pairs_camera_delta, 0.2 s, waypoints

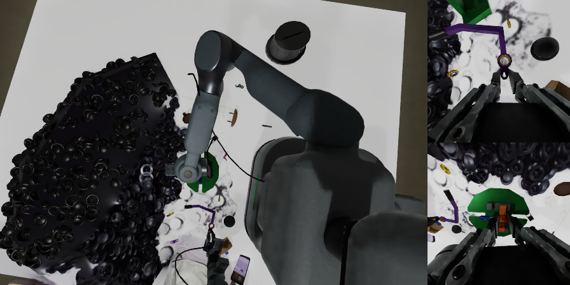R -88 124 960, -2 14 99, -4 -99 13, 23. L -18 461 1069, -12 -44 89, 90 33 28, 17. Camera 1187, 0 -12 -99

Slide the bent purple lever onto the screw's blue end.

R: position x=-1 y=+2 z=-6 rotation rx=-1.4 ry=+0.1 rz=-2.0 grip=+1 | L: position x=-1 y=-15 z=-8 rotation rx=+1.1 ry=-3.7 rz=+8.5 grip=-17
